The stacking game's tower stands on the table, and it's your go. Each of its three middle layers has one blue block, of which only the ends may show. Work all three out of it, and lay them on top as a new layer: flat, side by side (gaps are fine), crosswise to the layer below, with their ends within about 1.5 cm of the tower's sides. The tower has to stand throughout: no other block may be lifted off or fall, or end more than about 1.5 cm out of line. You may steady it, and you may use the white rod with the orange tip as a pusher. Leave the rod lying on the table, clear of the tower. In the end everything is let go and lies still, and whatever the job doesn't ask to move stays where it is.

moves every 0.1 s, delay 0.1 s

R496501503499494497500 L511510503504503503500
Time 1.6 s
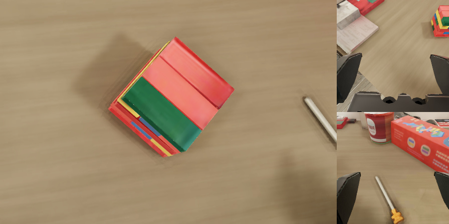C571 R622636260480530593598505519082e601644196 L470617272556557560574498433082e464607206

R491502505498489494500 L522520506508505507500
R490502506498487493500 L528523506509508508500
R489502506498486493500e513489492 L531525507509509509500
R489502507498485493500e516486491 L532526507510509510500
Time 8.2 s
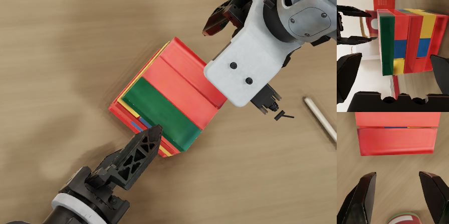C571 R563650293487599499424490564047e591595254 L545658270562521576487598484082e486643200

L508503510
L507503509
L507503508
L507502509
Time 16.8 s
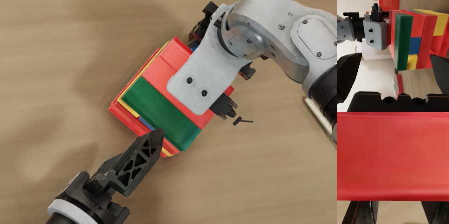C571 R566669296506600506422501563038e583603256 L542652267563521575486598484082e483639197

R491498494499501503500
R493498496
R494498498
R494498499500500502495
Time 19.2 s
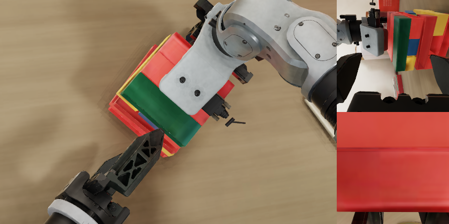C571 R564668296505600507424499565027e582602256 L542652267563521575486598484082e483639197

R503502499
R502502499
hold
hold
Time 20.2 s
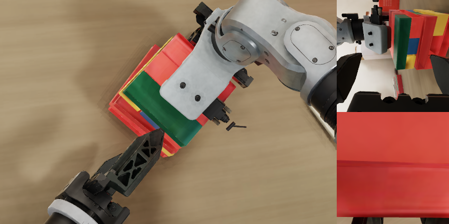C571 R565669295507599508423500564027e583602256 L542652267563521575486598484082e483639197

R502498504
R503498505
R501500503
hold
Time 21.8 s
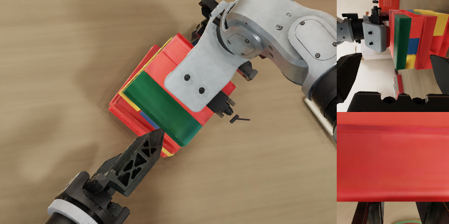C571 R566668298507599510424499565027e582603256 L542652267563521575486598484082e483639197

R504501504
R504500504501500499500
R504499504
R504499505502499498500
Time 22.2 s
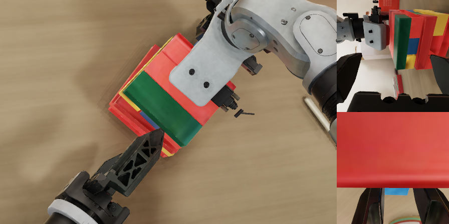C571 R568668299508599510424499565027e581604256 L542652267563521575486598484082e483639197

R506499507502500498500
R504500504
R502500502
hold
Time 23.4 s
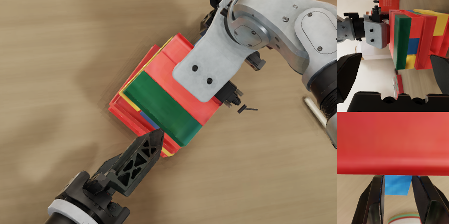C571 R569668301510599512423500564027e581605256 L542652267563521575486598484082e483639197

R508499503
R510500503
R509501501
R509501501
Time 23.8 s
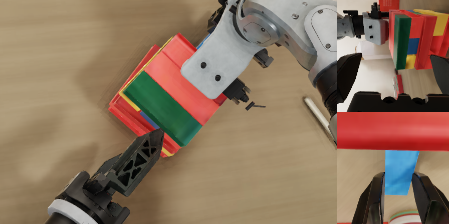C571 R572668302510599512424500564027e581606256 L542652267563521575486598484082e483639197

R507501500
R507500501
R508499501
R506500501
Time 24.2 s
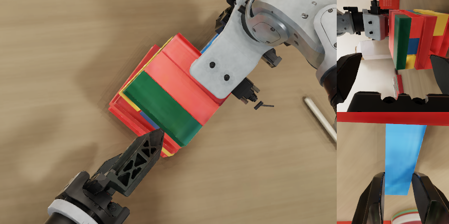C571 R574668302510599512423500564027e582606256 L542652267563521575486598484082e483639197

R503501500
R502501500
hold
hold
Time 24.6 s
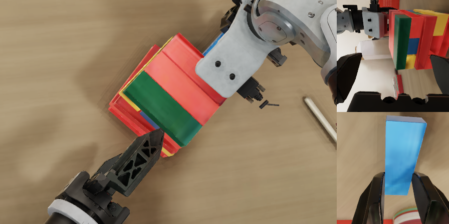C571 R575668302510599512423500564027e583605256 L542652267563521575486598484082e483639197

R500486500 L500503500
R499471500 L500507500
R496474500 L500506500
R491473498 L500507500
R492468499 L500508500
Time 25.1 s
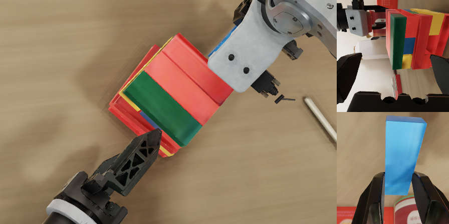C571 R576659302512599512423502564027e585599255 L542654268563521575486598484082e483639197

R492473499 L500507499
R487475494 L500507499
R483472489500499502500 L501508499
R473477481 L501507500
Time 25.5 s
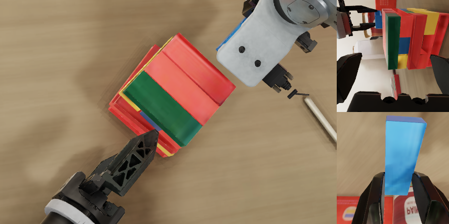C571 R574648302512598513423501564027e586593254 L542656268562521575486598484082e483639198

R467491473499499501500 L501503500
R474500478
R476501480
R478500482499500501500
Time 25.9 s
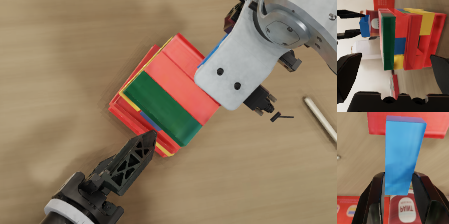C571 R567647294513598512422502563027e586585253 L542657268562521575486598483081e483639198

R476499481
R483500487e500498499
R484500489e500500500
R485499490
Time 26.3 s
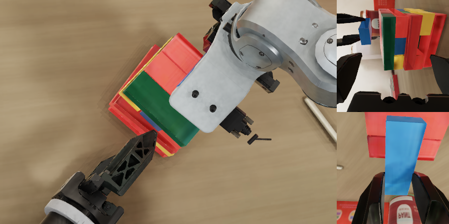C571 R561647289512599511422503563027e585584252 L542657268563521575486598484081e484639198

R487499491
R487499492
R488498493501498501500
R489498494
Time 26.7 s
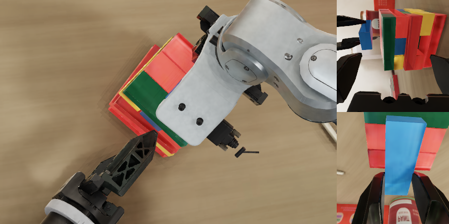C571 R559647287514598512422503563027e585583252 L542657268563521575486598484081e484639198

R489498494
R489499495
R489498494
R490498495
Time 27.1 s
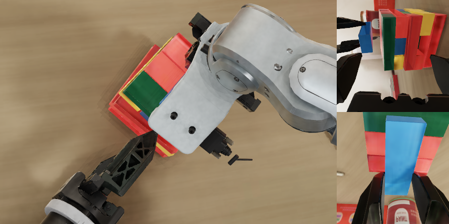C571 R557647285514598513422503562027e584583252 L542657268563521575486598484081e484639198

R492498496
R493499497
R494498498
R494498499
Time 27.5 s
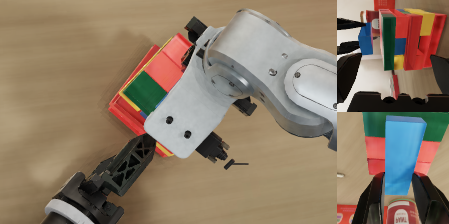C571 R557647284514598513422503562027e584582252 L542657268563521575486598484081e484639198

R494498499
R494498499
R495498499
R497499500
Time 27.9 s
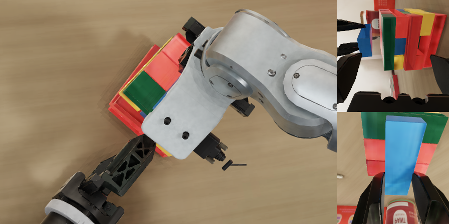C571 R555647284513598513421502562027e583582252 L542657268563521575486598484081e484639198

hold
hold
hold
hold
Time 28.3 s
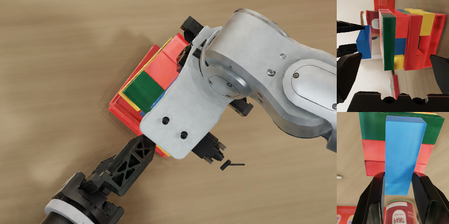C571 R555647284512598513421502562027e583583252 L542657268563521575486598484081e484639198

R500507500
R500514500500501500500
R501514500
R503511501
R503506501500501499514
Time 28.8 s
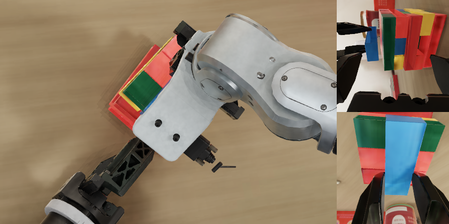C571 R554650284511599512422501563027e583584253 L542657268563521575486598484081e484639198

R503504500500500499506
R503502501
R503503500
R504502500
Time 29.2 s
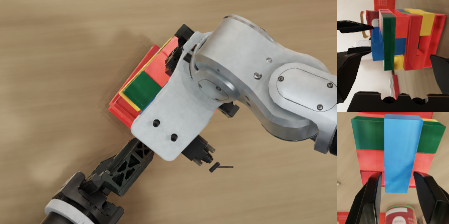C571 R554651284511599512422501563034e582584253 L542657268563521575486598484081e484639198

R504502500
R503502500
R502491501
R501480501
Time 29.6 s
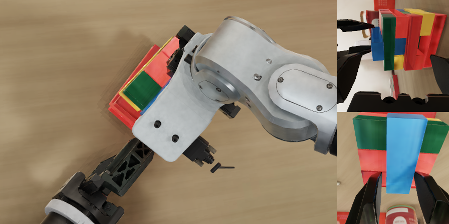C571 R555651284512598512422502563034e583584253 L542657268563521575486598484081e483640198

R506481508499501501500 L501494503
R510487514498501502500 L502487506500501500500
R516494520498502503505 L504481509500502500500
R519497522498502503505 L505480510
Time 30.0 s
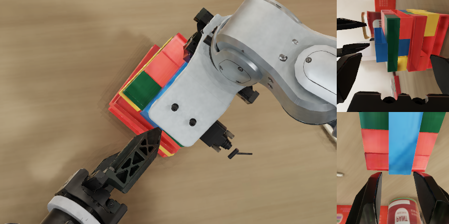C571 R558646288511599511423502564035e585584252 L543654269564522574485598484081e484641200

R521499524498503503511 L508486512
R521499525498503503508 L510492514
R513498517500502502505 L510497513
R505497508 L508501509
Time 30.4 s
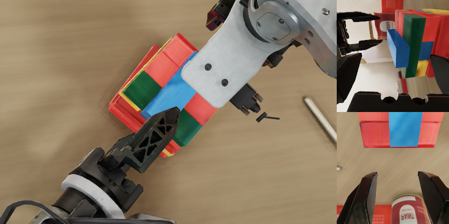C571 R566647296509599508426501568045e586589254 L547650274564521574485598485081e486645204

R499497502 L506502508
R499497501 L506502508
R499497501 L507501509
R498497501 L507501509
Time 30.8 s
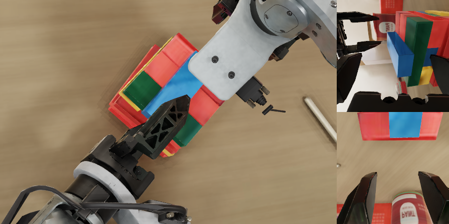C571 R566647296509599508426501567045e586589254 L549650276565522573485598484081e488648208

R498497501 L507501509
R499498501 L507502509
L507502509
L507501510
